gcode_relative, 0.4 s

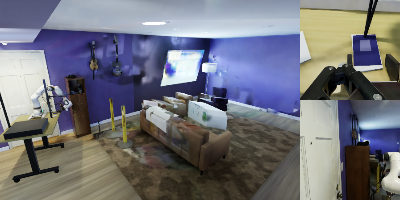R 318 -2 -230, -88 -8 -47, -9 100 0, 58. Camera 1018 -3515 1035, 35 89 -31, 93 -36 0

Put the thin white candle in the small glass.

G91 G1 X28.3 Y13.7 Z55.7 A0.1 B0.8 C-3.9 S58.0
